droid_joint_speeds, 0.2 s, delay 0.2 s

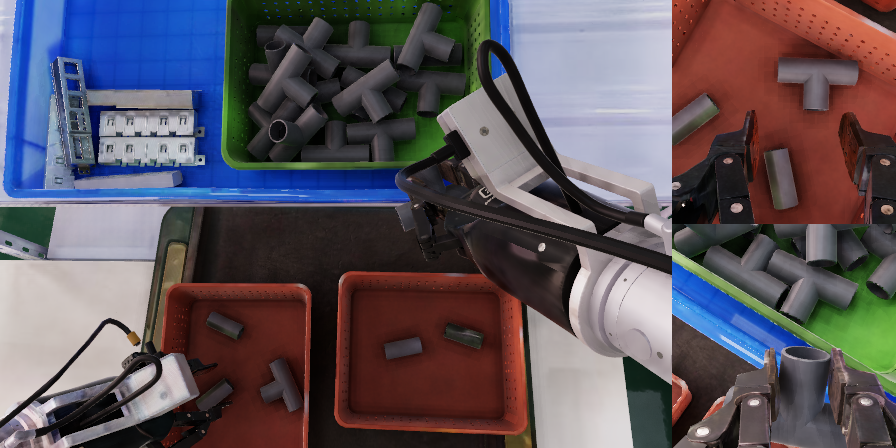R joints 112 -66 -70 71 -105 -67 102, 633 -27 420, 53 39 -76, 59 -81 0, 23. L joints -83 36 65 -76 86 65 -45, 428 209 198, 23 -43 -87, -86 -51 2, 42. Camera 455 18 896, 26 8 -96, 6 -100 -6

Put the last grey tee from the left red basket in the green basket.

[-0.03, -0.02, 0.04, -0.15, 0.05, 0.12, -0.26, 1.00, 0.09, 0.01, 0.01, 0.04, -0.01, -0.03, 0.12, 0.56]
